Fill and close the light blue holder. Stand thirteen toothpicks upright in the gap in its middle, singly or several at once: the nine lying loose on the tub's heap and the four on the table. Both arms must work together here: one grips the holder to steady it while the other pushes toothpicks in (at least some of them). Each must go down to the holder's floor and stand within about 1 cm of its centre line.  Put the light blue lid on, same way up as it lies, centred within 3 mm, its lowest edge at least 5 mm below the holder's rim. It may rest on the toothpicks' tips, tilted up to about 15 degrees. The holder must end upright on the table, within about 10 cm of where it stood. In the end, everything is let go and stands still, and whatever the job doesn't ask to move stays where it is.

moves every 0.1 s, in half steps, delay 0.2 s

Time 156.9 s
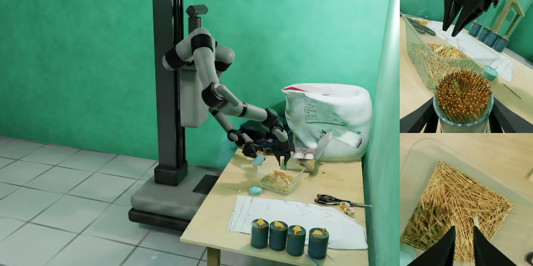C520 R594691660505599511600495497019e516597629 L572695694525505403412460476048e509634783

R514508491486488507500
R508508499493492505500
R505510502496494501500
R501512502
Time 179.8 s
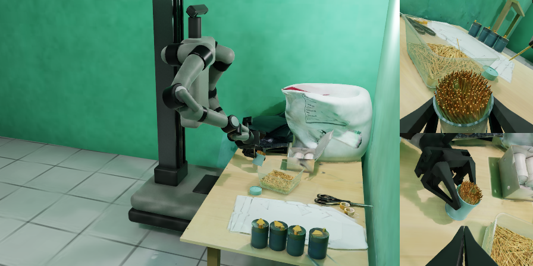C520 R564674685542565563590476465001e477598617 L572695693525505403412460476048e509634783

R531474538524532502500
R531474540524532502500
R533478539524532502500
R532482535523528500500
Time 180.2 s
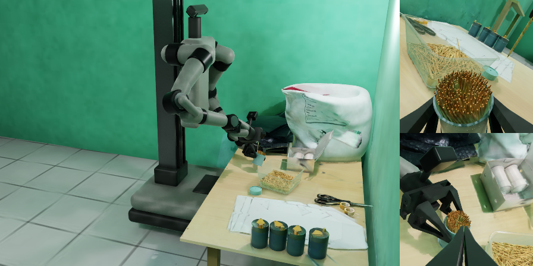C520 R570670693556555562580484443001e476605621 L572695693525505403412460476048e509634783

R521488522515518501500
R518498515511516502500
R521504510510516503500
R520506514511514502500
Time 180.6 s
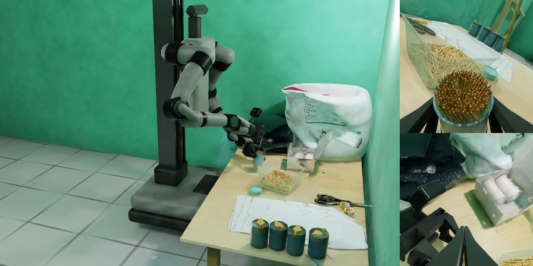C520 R575667699565547560571491430001e476613626 L572695693525505403412460476048e509634783

R515506507509512501500
R511502502504510501500
R510502503504508501500
R511506502505508502500
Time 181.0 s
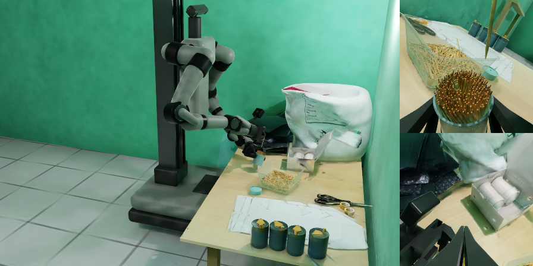C520 R578668702569544557565496424001e476617630 L572695693525505403412460476048e509634783

R511510502507508502500
R512506504506510500500
R509502501504508501500
R504498501
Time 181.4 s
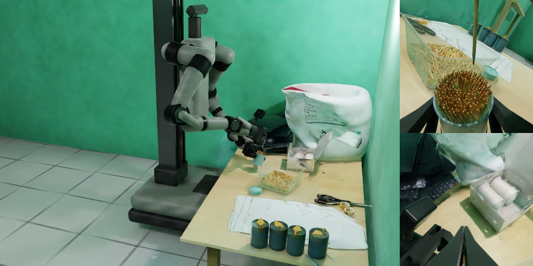C520 R580670703572543555561499421001e476620632 L572695693525505403412460476048e509634783

R502498495
R502498495
R502498495
R502500495
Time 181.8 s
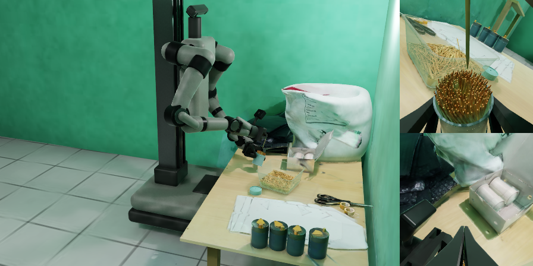C520 R580670704572542555561500420001e476621634 L572695693525505403412460476048e509634783

R501500496
hold
hold
R502496499
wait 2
R499504498
R497510499
R492522495
